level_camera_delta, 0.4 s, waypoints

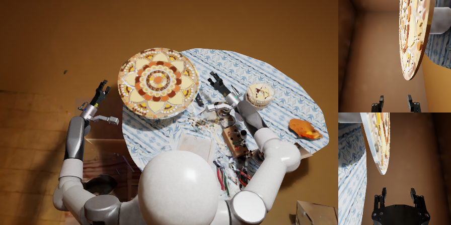R 234 1103 673, -60 -1 80, 1 -100 -1, 61. L -325 1103 620, 42 0 91, 0 100 -1, 61. Camera 1320, 1 92 39, 100 -1 0

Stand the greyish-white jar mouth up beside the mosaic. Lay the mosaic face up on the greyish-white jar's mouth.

R501502500499500500501 L499501500500500500501
